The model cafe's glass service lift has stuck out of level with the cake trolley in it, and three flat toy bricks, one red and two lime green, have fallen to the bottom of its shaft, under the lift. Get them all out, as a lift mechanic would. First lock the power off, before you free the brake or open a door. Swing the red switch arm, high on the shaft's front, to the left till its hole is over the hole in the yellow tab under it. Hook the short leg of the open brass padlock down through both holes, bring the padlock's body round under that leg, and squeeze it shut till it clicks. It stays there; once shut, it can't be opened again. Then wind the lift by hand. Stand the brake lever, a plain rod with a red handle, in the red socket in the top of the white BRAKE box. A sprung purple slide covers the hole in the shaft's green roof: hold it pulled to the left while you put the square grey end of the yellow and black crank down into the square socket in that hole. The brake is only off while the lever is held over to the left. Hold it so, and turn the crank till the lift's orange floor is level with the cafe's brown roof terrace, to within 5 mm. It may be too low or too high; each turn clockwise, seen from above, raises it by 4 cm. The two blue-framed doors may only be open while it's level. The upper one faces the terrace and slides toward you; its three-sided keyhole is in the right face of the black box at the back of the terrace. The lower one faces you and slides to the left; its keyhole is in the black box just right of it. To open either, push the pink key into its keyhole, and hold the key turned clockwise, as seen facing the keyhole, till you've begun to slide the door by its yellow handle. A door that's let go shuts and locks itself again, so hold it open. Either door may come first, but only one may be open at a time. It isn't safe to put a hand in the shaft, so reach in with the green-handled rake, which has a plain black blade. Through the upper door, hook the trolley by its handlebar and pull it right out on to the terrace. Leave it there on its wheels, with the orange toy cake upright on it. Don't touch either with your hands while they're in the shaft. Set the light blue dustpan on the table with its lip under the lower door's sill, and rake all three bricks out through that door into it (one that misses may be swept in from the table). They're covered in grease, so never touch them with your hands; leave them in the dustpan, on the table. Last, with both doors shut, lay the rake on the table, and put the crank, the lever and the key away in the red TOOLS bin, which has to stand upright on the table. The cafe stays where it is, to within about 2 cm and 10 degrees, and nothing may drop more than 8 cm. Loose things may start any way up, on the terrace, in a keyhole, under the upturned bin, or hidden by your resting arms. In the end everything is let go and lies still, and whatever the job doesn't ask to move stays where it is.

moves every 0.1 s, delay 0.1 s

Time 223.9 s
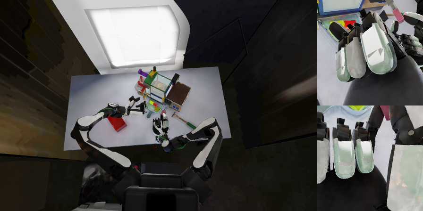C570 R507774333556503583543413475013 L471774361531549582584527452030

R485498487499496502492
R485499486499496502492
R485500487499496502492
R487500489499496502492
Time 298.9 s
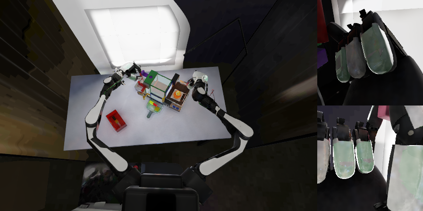C570 R552748378433564538451500413012 L470749398593535492509500600018

L498499500
L498499500
hold
L488497501501501500490
L477494502501502501490
L472493490504503503490
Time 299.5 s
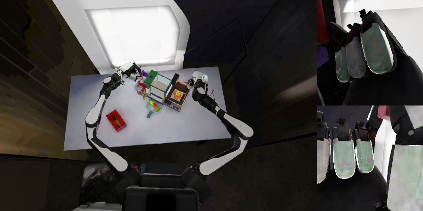C570 R552748378433564538451500413012 L469748398593534490511500599018

L472493478506504504490
L475491468506506503490
L484495477503504502490
L485497476503504502490
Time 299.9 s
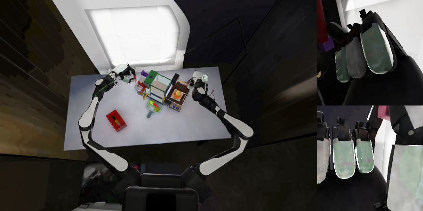C570 R552748378433564538451500413012 L459746391591540488517493598018

L483499471504505504490
L482500464504506504490
L485498476503503503490
L484502476502502504490
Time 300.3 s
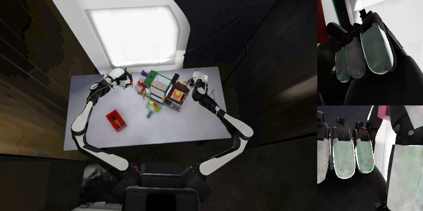C570 R552748378433564538451500413012 L453746382587546484524488596018

L482506472503503505490
L480509465502504506490
L484504476501502504490
L485504476501503504490
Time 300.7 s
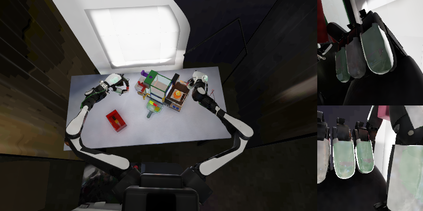C570 R552748378433564538451500413012 L447749372583553483529486595018

L483506472503504506490
L480509466503504508490
L486504478501502505490
L487503477501503505490
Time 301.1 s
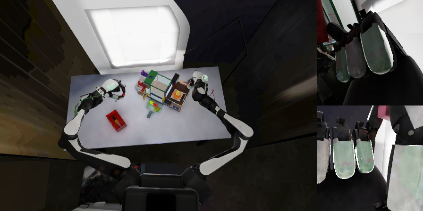C570 R552748378433564538451500413012 L441752362577560481534485593018

L485504472504504508490
L486505472503504508490
L486503471502503507490
L485503468502504508490
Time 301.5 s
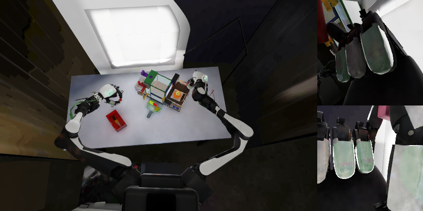C570 R552748378433564538451500413012 L435755354570568481540483590018

L490502476500503505490
L492500477499502505490
L490500473500502507490
L489499468499503509490
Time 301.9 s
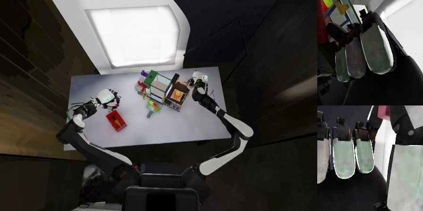C570 R552748378433564538451500413012 L431756344564574480545485588018

L490498468498503508490
L492499468500503510490
L492501468501504513490
L501508468502507513490
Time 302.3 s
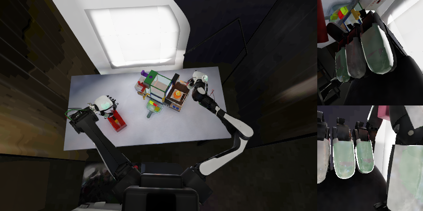C570 R552748378433564538451500413012 L426757333552583479550490586018

L507513471505510513490
L518516478507512509490
L524518484508513507490
L525521493509513504490
